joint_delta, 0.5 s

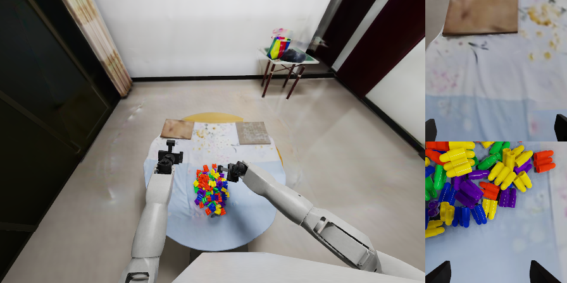R joints -20 -26 52 80 24 -37 44, 525 -53 203, 23 24 -94, 97 -17 20, 60. L joints -5 9 1 -97 -1 41 0, 604 302 349, 78 10 -62, 0 -99 -17, 89. Torso joints -30. Base. Camera 160 58 1066, 60 0 -80, 0 -100 0

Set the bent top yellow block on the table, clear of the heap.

R404564623388559584607501 L500500500500500500500499 B500500500
